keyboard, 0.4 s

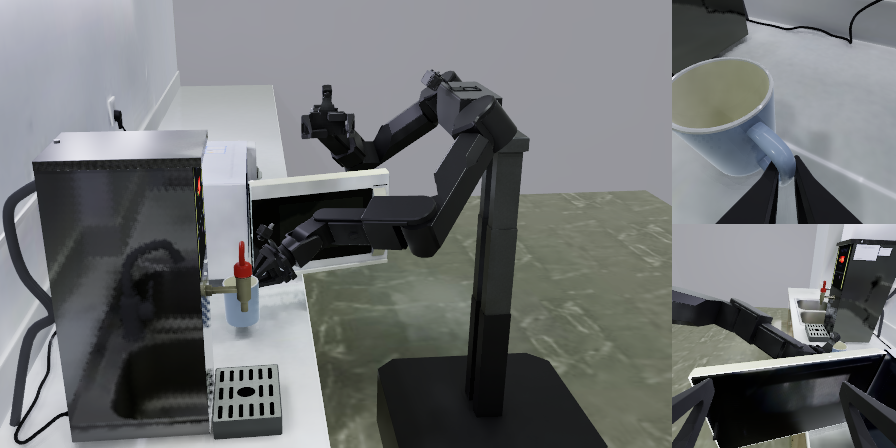R -15 456 1950, 11 9 -99, -99 0 -11, 98. L -194 720 1571, -75 46 -48, -54 -1 84, 12. Base. Camera 808, 0 34 94, 100 0 0

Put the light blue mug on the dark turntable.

R> d2 r1 s3 z2 L> d34 r39 w10 e16 x12
